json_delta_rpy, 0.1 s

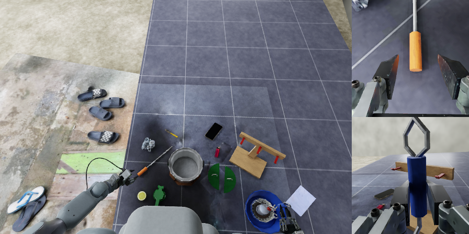R 191 -555 316, 99 12 4, 12 -99 0, 20. L 384 271 94, 51 -47 -72, -71 -70 -5, 48. Camera 73 -28 1434, 49 3 -87, 4 -100 -1

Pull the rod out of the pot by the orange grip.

{"right": {"position": {"x": -0.2, "y": -0.5, "z": -1.2}, "rotation": {"roll": 0.1, "pitch": 0.0, "yaw": -0.1}, "grip": 0.00}}
